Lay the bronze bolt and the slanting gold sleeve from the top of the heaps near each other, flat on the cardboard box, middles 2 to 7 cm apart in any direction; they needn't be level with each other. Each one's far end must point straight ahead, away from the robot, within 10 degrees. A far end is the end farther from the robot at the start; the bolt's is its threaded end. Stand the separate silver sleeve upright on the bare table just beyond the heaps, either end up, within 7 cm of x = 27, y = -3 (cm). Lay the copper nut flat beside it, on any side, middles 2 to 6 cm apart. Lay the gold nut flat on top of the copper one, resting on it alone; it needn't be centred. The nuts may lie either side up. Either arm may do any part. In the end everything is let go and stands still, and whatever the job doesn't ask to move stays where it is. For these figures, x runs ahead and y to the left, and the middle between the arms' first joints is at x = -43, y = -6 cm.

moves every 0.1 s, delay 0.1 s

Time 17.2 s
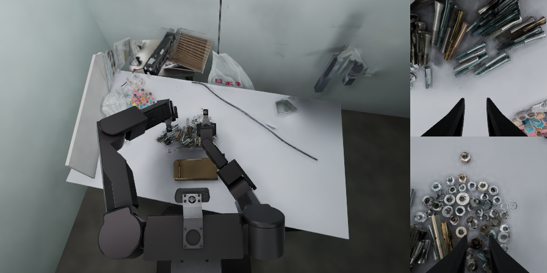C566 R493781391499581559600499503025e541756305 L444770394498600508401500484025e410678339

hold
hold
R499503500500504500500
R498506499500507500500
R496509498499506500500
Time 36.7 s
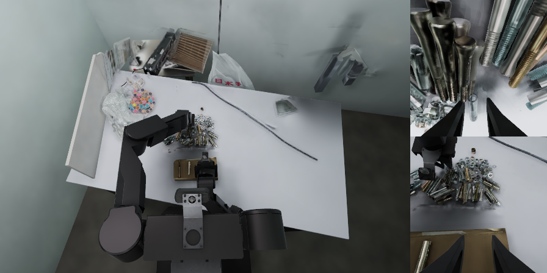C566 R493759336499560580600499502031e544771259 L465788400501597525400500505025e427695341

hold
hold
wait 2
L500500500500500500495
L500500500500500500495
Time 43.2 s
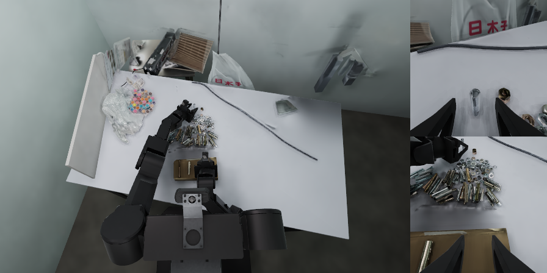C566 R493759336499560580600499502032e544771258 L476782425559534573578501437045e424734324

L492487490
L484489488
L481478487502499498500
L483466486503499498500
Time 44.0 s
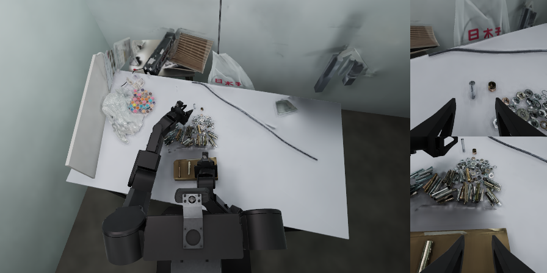C566 R493759336499560580600499502032e544771258 L469769415559534573578501437045e413747309

L494493497
L496497498
L495499499
L494500499
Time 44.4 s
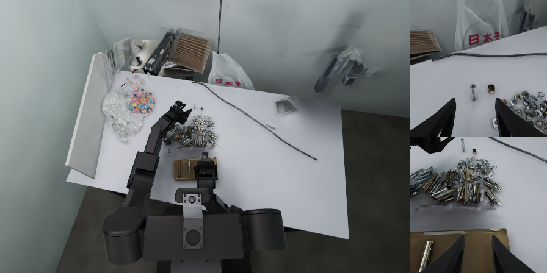C566 R493759336499560580600499502032e544771258 L469766414559533574577502437045e412748307

L494500499
L494500499
L495500500
L498499500
hold
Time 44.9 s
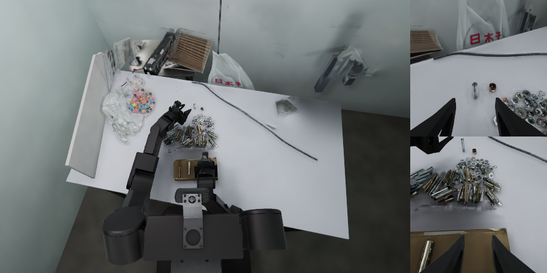C566 R493759336499560580600499502032e544771258 L467767414559532574578501437045e411748307

hold
hold
hold
hold
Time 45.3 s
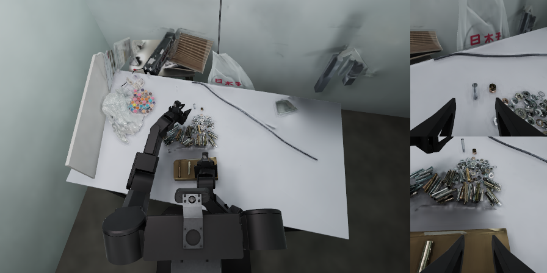C566 R493759336499560580600499502032e544771258 L468766414559532574578501437045e411749307

hold
hold
hold
hold
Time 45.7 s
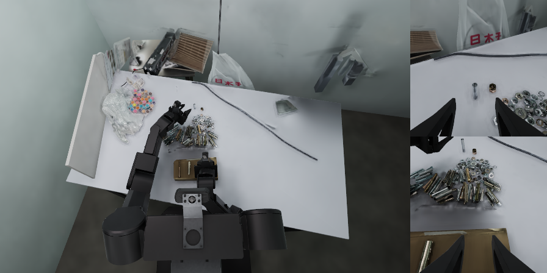C566 R493759336499560580600499502032e544771258 L467766414559532574578501437045e411749307

hold
hold
hold
hold
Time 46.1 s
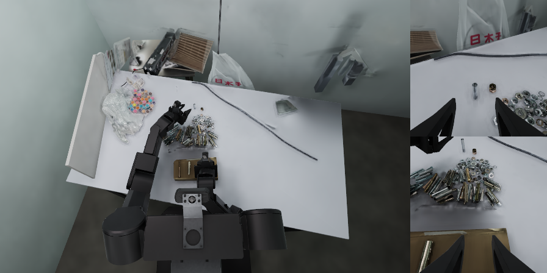C566 R493759336499560580600499502032e544771258 L467766414559532574578501437045e411749307

hold
hold
hold
hold
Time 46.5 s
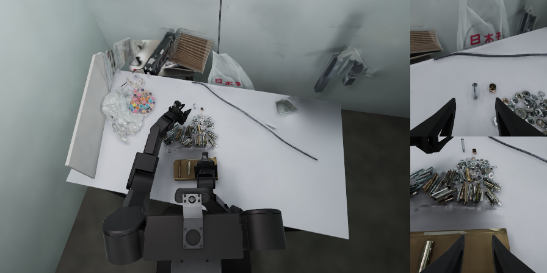C566 R493759336499560580600499502032e544771258 L467766414559532574578501437045e411749307

done
